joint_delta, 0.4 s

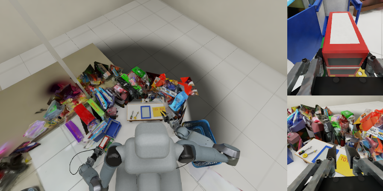R joints -79 17 -5 126 48 6 19, 403 -155 365, 80 47 -37, 50 -86 0, 20. L joints 98 -67 -63 -52 -23 -41 66, 161 461 94, 82 -39 -43, -44 -90 -1, 50. Camera -85 35 1647, 47 -1 -88, -3 -100 -1

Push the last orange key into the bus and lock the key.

R500500500500500500500501 L480495492521511493507459
